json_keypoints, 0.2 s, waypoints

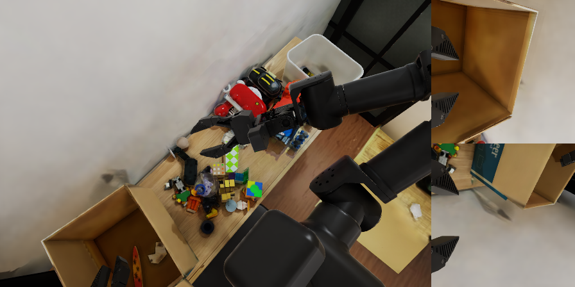R 382 -129 304, 57 68 -46, 78 -27 57, 62. L 315 253 280, 63 -48 -61, -29 -87 39, 48. Camera 168 32 966, 25 -27 -93, -74 -67 0
{"right": {"points": [313.7, -210.6, 359.5, 350.6, -118.2, 280.9, 414.3, -140.4, 327.3]}, "left": {"points": [240.2, 310.9, 353.3, 305.6, 223.4, 293.1, 325.0, 282.7, 266.4]}}

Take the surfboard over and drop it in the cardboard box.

{"right": {"points": [313.2, -210.1, 359.7, 350.1, -118.3, 280.5, 413.7, -140.4, 326.5]}, "left": {"points": [239.9, 311.1, 392.9, 301.5, 211.1, 338.8, 329.1, 295.0, 300.7]}}
